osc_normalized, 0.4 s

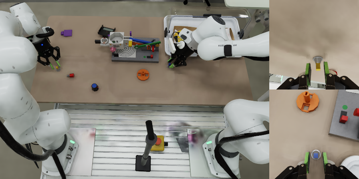R 422 -165 29, -12 48 -87, 97 24 -1, 33. L 396 480 32, -41 -29 -86, 59 -80 -1, 33. Camera -208 25 1051, 42 1 -91, 2 -100 0

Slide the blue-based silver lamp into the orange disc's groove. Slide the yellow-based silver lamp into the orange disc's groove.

[0.000, 0.000, 0.000, 0.000, 0.000, 0.000, 0.25, -0.012, 0.002, -0.015, 0.005, -0.001, 0.000, 0.25]
